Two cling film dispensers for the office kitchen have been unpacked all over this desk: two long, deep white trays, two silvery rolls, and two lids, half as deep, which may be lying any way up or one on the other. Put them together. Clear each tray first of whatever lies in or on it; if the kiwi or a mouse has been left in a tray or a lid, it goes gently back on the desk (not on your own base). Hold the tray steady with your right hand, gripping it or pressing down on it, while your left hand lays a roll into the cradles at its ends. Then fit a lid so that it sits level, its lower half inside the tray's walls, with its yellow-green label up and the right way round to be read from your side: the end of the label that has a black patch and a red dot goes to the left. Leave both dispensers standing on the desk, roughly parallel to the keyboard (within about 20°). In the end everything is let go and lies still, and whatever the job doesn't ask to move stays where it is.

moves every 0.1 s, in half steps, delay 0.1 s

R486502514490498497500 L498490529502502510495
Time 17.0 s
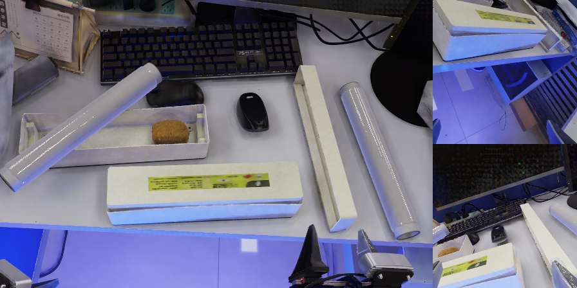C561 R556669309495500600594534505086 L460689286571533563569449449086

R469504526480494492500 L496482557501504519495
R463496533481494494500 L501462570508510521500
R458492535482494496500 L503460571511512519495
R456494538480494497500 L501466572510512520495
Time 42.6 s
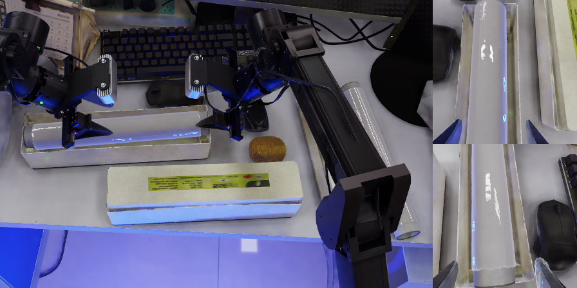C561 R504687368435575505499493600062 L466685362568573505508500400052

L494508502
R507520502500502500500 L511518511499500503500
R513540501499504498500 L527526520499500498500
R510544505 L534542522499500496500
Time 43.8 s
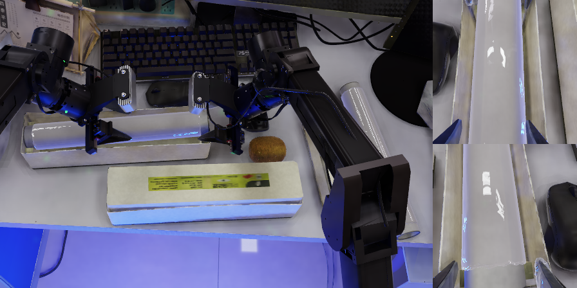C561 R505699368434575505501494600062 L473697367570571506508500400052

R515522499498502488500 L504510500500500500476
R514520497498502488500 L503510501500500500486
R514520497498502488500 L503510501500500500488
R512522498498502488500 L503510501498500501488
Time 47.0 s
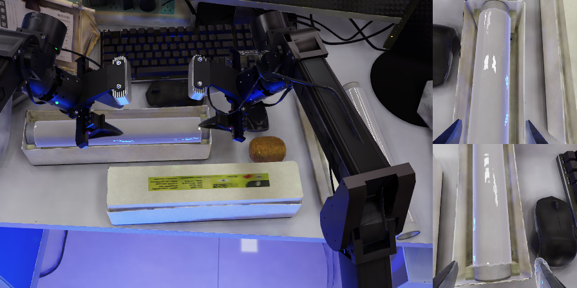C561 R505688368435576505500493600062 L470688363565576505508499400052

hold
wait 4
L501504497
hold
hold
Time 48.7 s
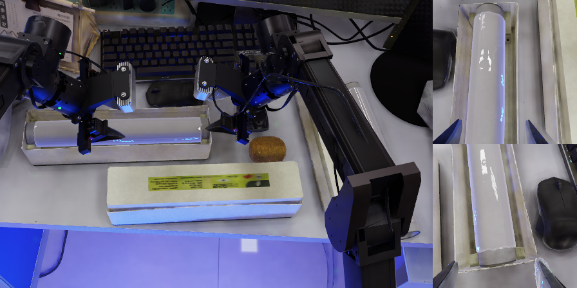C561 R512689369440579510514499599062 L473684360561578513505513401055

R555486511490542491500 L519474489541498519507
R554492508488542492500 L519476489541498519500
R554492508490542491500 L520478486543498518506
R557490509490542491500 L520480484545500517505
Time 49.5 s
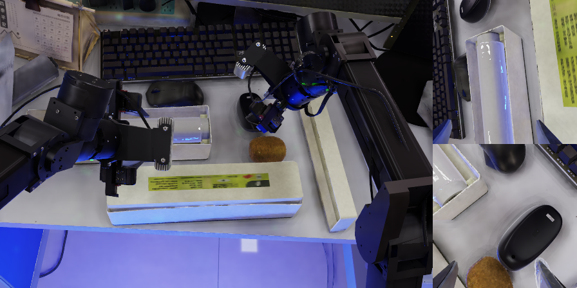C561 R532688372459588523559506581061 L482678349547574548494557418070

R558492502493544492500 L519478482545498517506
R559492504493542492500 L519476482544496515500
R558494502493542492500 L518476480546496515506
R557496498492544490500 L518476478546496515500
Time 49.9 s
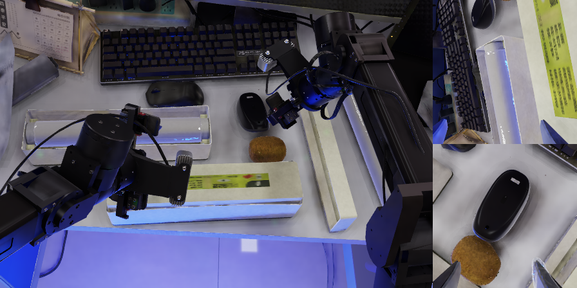C561 R544689373472592527578506562057 L487676342541565564485574435077

R557494498492544490500 L518474478546496515506
R557498498492544490500 L518472478546496515500
R559500497492544490500 L517470477546496515505
R556504496492544490500 L515470473546496515500
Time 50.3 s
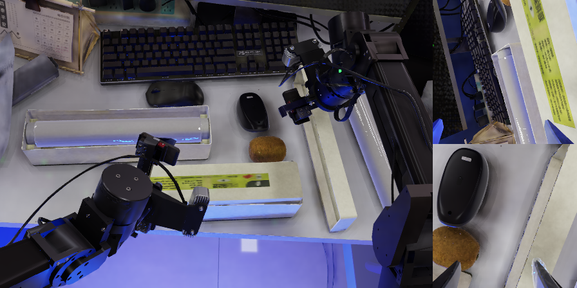C561 R556689373487595527593503536057 L493674334536548580474588459084

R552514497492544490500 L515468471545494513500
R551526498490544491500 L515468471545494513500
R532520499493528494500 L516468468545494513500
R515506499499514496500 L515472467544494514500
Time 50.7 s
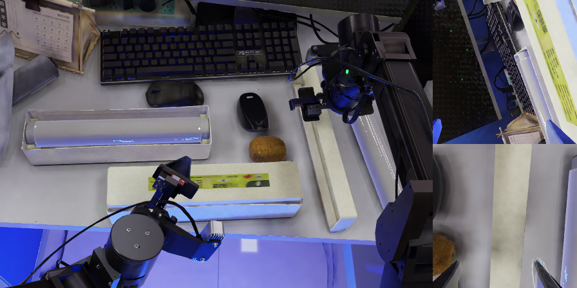C561 R565693373498597523599499513057 L497670326534528589464592485085

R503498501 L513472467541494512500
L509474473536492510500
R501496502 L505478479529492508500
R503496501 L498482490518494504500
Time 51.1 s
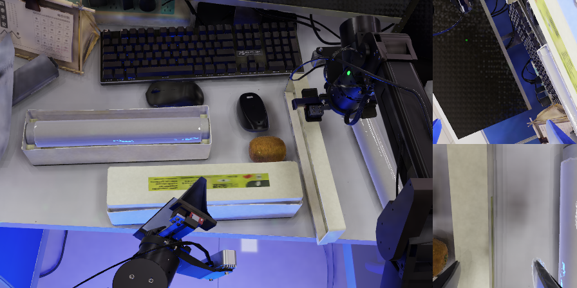C561 R566693373498597523599499511057 L501667319533511594457590505085

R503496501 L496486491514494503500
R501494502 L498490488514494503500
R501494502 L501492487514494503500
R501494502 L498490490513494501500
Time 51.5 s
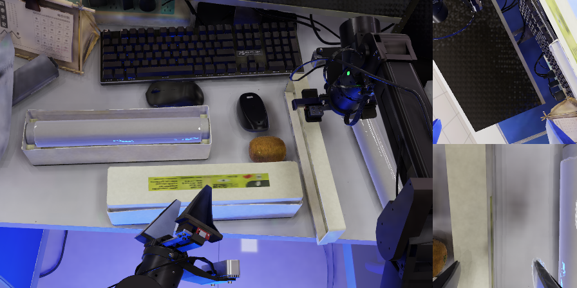C561 R566693373499597523599499511057 L503666317533504594454588513085

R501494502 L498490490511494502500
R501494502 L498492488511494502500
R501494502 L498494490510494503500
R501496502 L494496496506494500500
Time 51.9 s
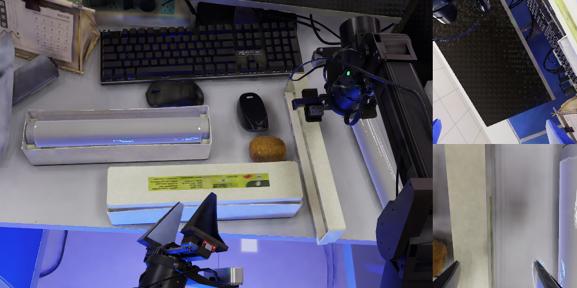C561 R566693373499597523599499511057 L504664315533499594452586518085

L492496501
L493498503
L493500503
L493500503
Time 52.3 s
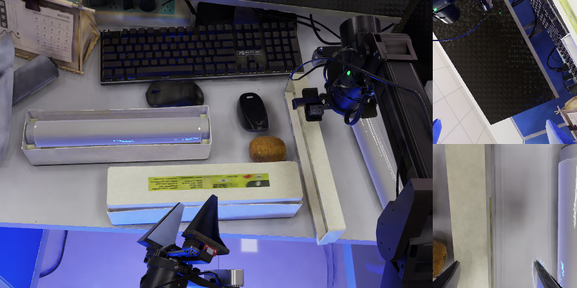C561 R566693373499597524599498510057 L504664314533497594451585520085

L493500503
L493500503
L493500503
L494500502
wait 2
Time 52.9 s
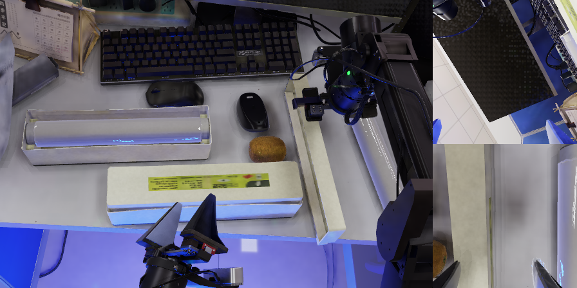C561 R566693373499597524599498510057 L503664314531497595451585519085

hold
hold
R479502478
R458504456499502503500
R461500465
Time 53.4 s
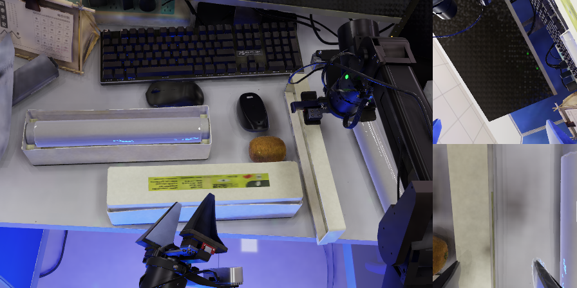C561 R562693368499597523599498510057 L503664314531497595451585519085

R484508491
R500522504
R502532506
R500536506
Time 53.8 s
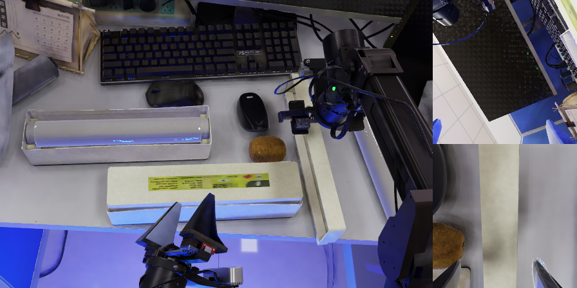C561 R560695367498597524599499510057 L503664314531497595451585519085

R500544506
R500550506
R501542504
R501532504
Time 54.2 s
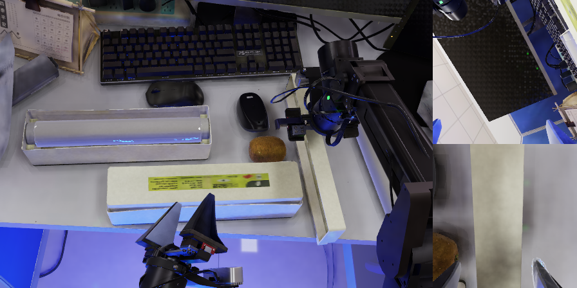C561 R560702367499597524599499510057 L503664314531497595451585519085

R501518504
R501512502
R500508500498500501460
R500508500498500501460
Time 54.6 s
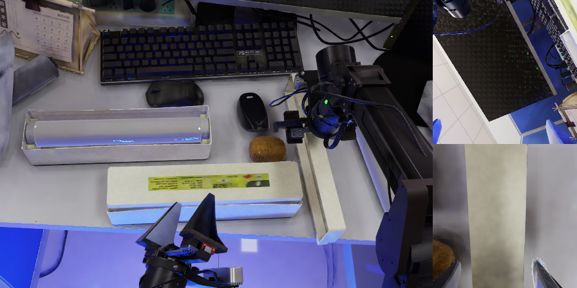C561 R559704368498597525599499510050 L503664314531497595451585519085

R502510499498500501460
R500510500498500501470
R500508500498500501470
R500508500498500501470
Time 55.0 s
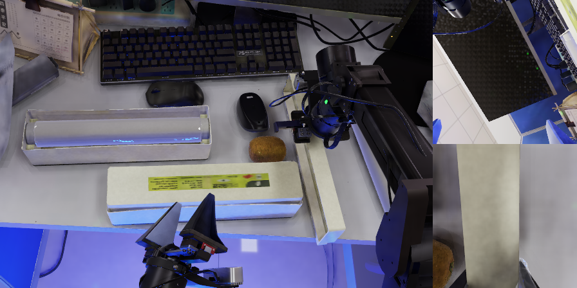C561 R560704368499597525599499510031 L503664314531497595451585519085

R500506500
R500504500
R499488498
R499474498
R499444498
R501420497
R500408496
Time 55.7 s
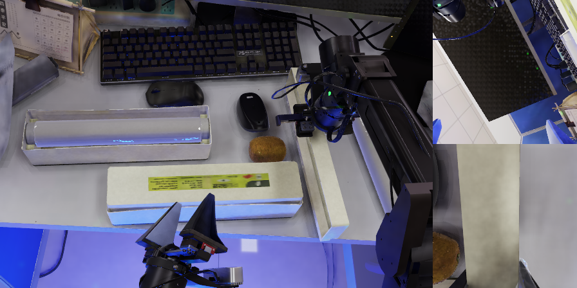C561 R560696368499597525599499510031 L503664314531497595451585519085

R501408491
R500448489
R500490489494500500490
R502510493494500500490
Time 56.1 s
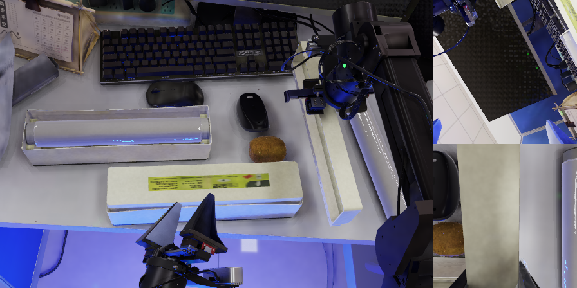C561 R560681368499597526599499510031 L503664314531497595451585519085

R501508497
R500506500
R500506500
R500504500
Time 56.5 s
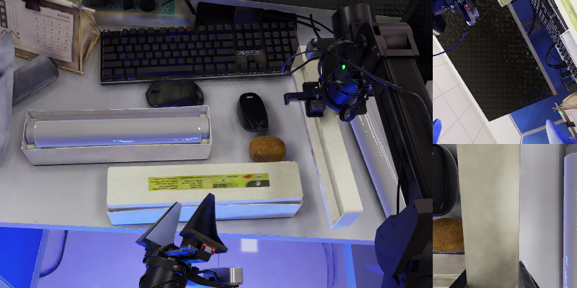C561 R560682368499597524599499510031 L503664314531497595451585519085

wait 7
R494480496499512509490
R488454492498526518490
R475452490500534522490
R465466487498536522490
R457476488498538522490
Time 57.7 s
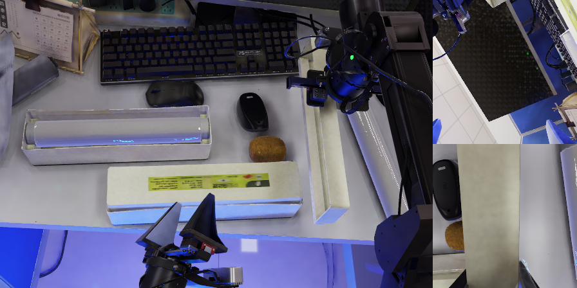C561 R558675367494597525600508494031 L503664314531497595451585519085

R449474494498538524490
R447472496500538523490
R448472498500538523490
R445474497498538524490
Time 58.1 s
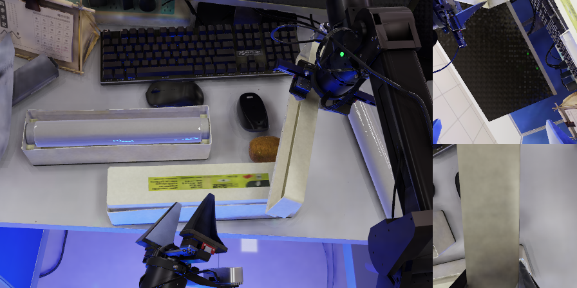C561 R550672367488596526594520471031 L503664314531497595451585519085

R444472498498538524490
R442472494496538525490
R440474493496538523490
R435478481494538524490
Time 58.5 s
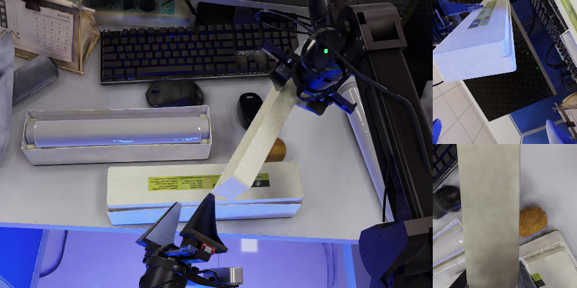C561 R540667366481594530581532450031 L503664314531497595451585519085

R430480473493538522490
R454482481497526516490
R459482475499522513490 L504500516
R455488466499524513490 L507500530
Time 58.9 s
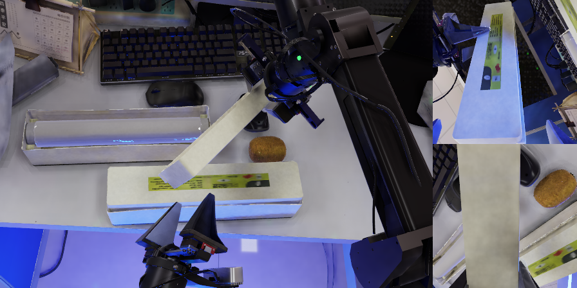C561 R529665361476593529565538434031 L503664315531497595452586519085

R447486460499524513490 L509502535
R459484475502516510490 L508504522
R473490480501514508490 L508502516
R481494477500514506490 L508500516
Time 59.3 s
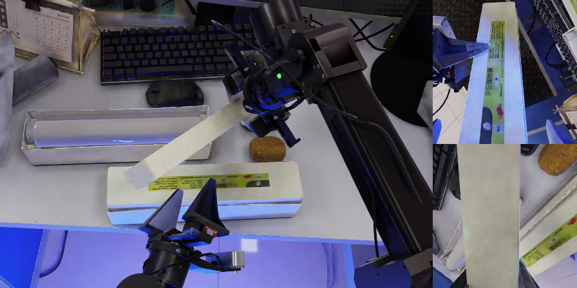C561 R521664355474592530556540427031 L504664320530496595452586518085

R480492475500514506490 L508502516
R477490479500510506490 L507504514
R484492487502510506490 L506502511
R489494489501508504490 L505502509
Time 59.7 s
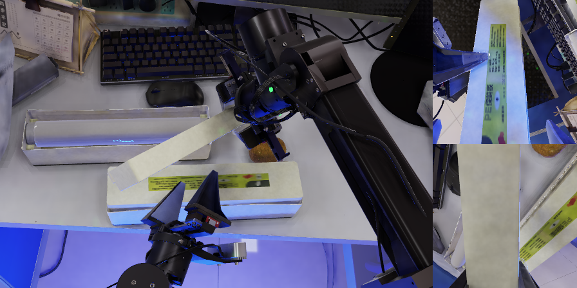C561 R518665350474592531549540422031 L504664323530497595452586518085

R489492489503506503490 L505502509
R488492490503506503490 L505502509
R488492490501506504490 L505502507
R490494491501506504490 L505502507
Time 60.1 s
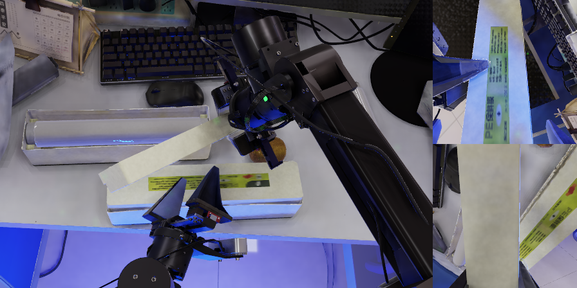C561 R516664348473591531545541421031 L504664325530497595452586518085

R494494496 L506502504
R497492499 L505502502
R499492503
R499492503
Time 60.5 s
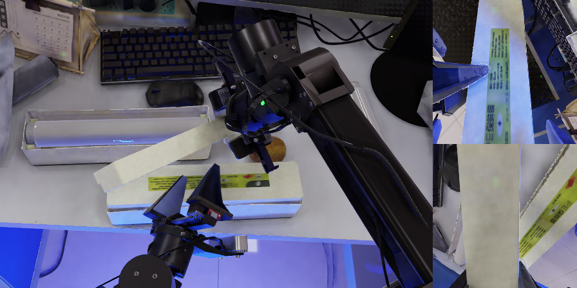C561 R515665347473591531544540420031 L505664326530497595452586518085

R498492501
R499492503
R499492503
R498492501
R498492501
R499492503
R499492503
R499492503
R501492502
R501492502 L497496514499502503500
R499492503 L493492528497504503500
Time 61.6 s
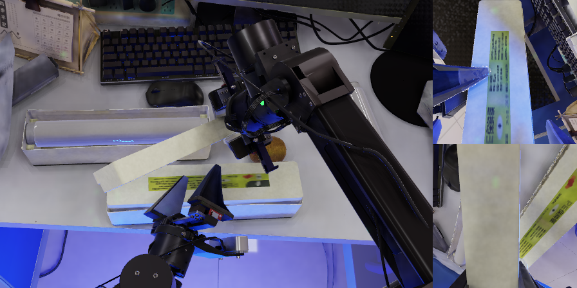C561 R515665347473591531544540420031 L505664326531498595451585518085

R499492503 L493492522
R501492502 L498490518
R499492503 L500490517
R499492503 L497486520
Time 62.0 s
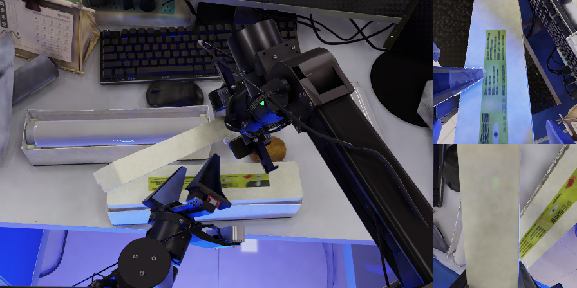C561 R515665347473591531544540420031 L505663331533499595450585518085

R499492503 L495490515
R499492503 L498490511
R499492503 L498490511
R500494500 L497488514
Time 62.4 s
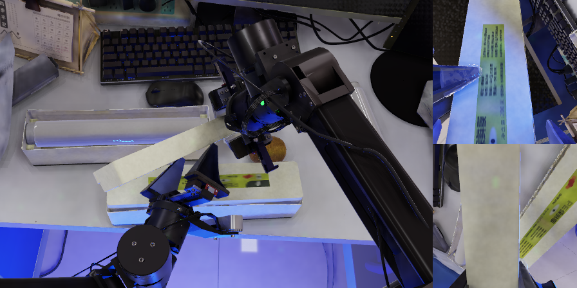C561 R515664347473591531544541420031 L504663334532500595450585518085

R500494500 L498490511
R500494500 L498492507
R498496501 L498492505
L499494503
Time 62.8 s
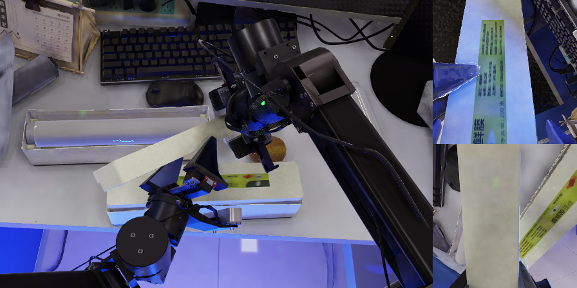C561 R515664347473591532544541420031 L504662336532500595450585518085

L501494502
L500494500
L500494500
L498496501
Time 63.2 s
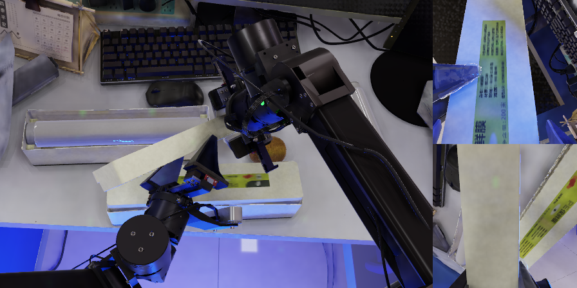C561 R515664347473591532544541420031 L504661336533499595450585518085

L498496501
L499496498
L499496498
L498496501
L498494501
L497496499
L499496498
L499494498
L498494501502500499460
L498496501502500499460
L497496499502498499460
L497498499500498500460
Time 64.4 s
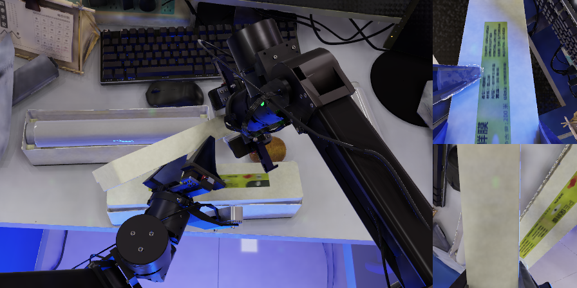C561 R515664347473591532544542420031 L504661336533499594451585518070

L496498500500498500460
L496498500500498500460
R500500500500500500526 L496500500
R500500500500500500526 L496498500
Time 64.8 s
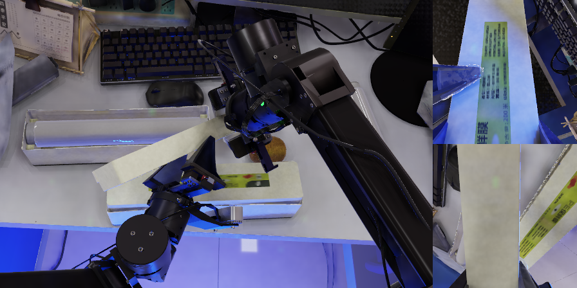C561 R515664347473591533544542420034 L504661336533499594451585518070

R502500499500500500522 L496498500
L496494500
R502504499 L496492500
R502506499 L496494500
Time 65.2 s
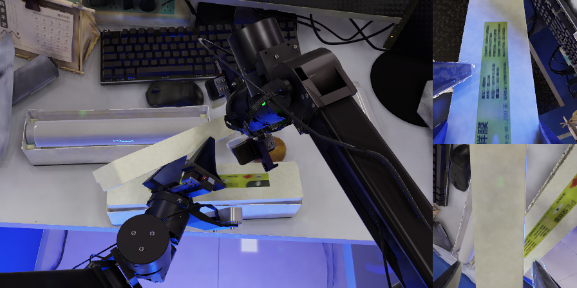C561 R515663348473590533543543421056 L504662336533500594450585518070

R501506497 L497494499
R507494495 L498492501
R514482491 L498492501
R525462482 L481502513488502492490
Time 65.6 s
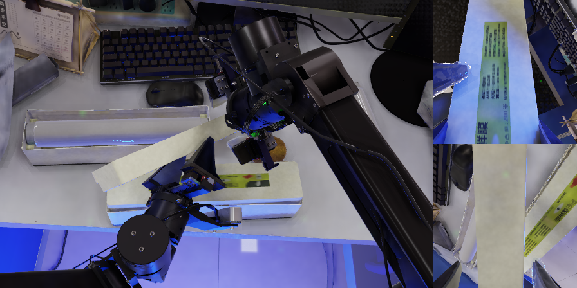C561 R515661347472590534543543421056 L504662336533500594450585517070

R536448476 L464510529475504484490
R525464480494500496507 L456512536466504478490
R509490484492502495507 L459514534463506475490
R500518489487506494510 L465514532463508475490
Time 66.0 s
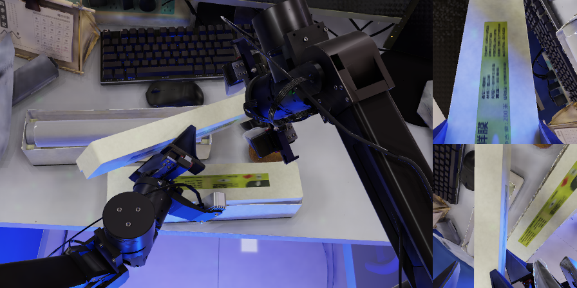C561 R519651345472589535542544421062 L496665343535515593459591501070

R496532491483510494507 L467508532463508475490
R495544491480514492511 L467504532464506477490
R494554489479516491508 L468502529463508475490
R492568490477520489511 L471502526463508475490
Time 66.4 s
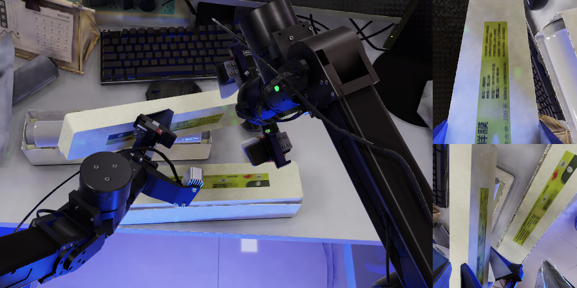C561 R518656344477593529537536414075 L488668350541531586472594479070

R492578490475522490508 L472500523463508475490
R491580488475524490507 L478500521464506477490
R490576491475524490500 L482498520464508477490
R490570491477524489500 L485500518464508477490
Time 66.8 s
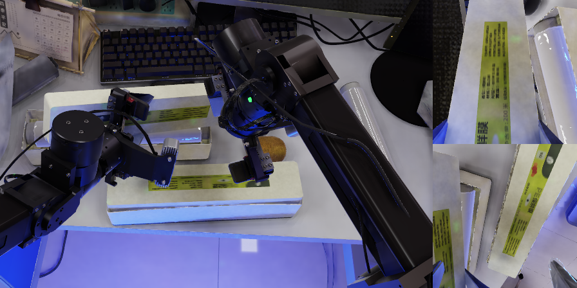C561 R516669342484597518526522406085 L482668356548544576484589458070

R493568488475524490500 L487506516462508478490
R494560485477522489500 L486508514462506478490
R494556485477520489500 L488508513462506478490
R497548486479516491500 L487510511461506481490
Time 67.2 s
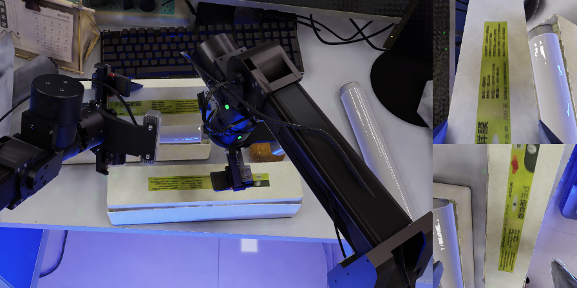C561 R514679341489599509515510402085 L479670360555553564493580440070

R500542487482516492500 L488512509461508481490
R500532487485512495500 L488514507460508479490
R500524487488508496500 L486514507460508479490
R502516489492504495500 L485514506460508479490
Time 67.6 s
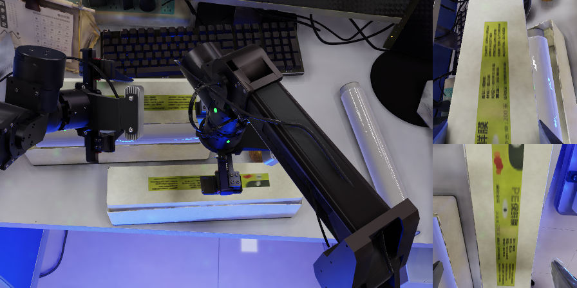C561 R513684340492600502506503400085 L474673364564560547501560420070

R503512490492500496500 L486514503460508479490
R505510490494500496500 L487516500460508479490
R505510490494500496500 L487516499460508479490
R505510492494500496500 L487516494463508480490
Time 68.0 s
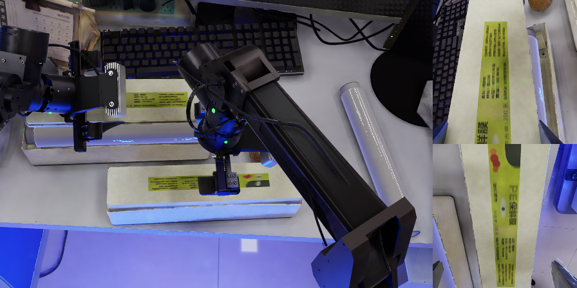C561 R512685339492600502505502400085 L470678367572562531506539408070

R505510492494500496500 L492512490467508480490
R505510492494500496500 L496506489472508483490
R505510492494500496500 L500504487477508485490
R507510491494500496500 L501504487482508485490
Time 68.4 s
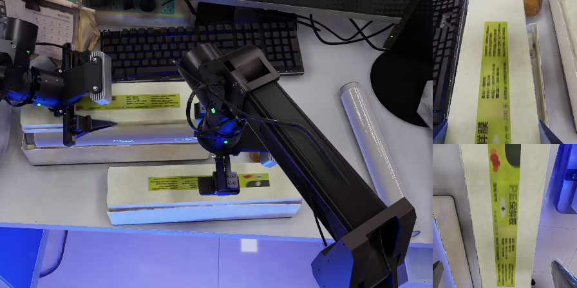C561 R512685339492600501505502400085 L468681367577561520507523403070

R505508492 L500504489482508487490
R502504495 L498504490482506487490
R503502497 L500502487484506487490
R503502497 L504496488491506488490
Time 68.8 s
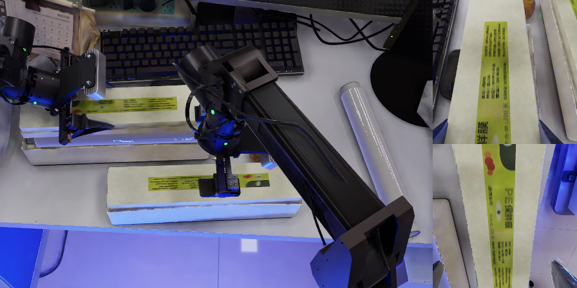C561 R513686339493600500505500400085 L466684367580559512506512401070

R503504497 L507490491497506493490
R503504497 L508486493500504494490
R503502497 L505488492500504494490
R503502497 L505490492500504494490
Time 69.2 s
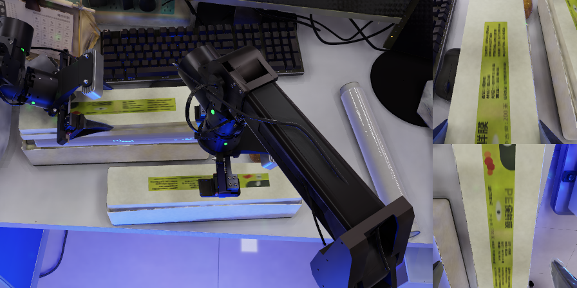C561 R513686339493600500505500400085 L466684367581558510506509401070

R501502497 L507490491500504494490
R501502497 L508490493500504494490
R503502497 L506488493500504494490
R503504497 L506488493500504494490
